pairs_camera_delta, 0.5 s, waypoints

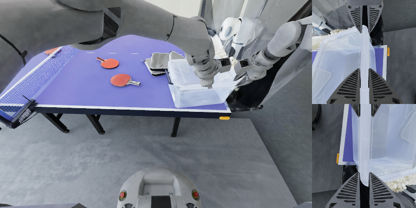R 456 -122 707, 7 29 96, -13 -95 29, 24. L 294 -107 693, 46 19 87, 13 95 -27, 23. Base. Head 0 48. Camera 651, 0 -66 -75

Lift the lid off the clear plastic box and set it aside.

R: position x=-1 y=-22 z=-23 rotation rx=-0.2 ry=-0.3 rz=-0.6 grip=-24 | L: position x=-1 y=-22 z=-23 rotation rx=-0.3 ry=-0.5 rz=-0.1 grip=-23 | base forward=+0 left=+0 turn_left=-0.1 | head pan=+0.0 tilt=-0.1
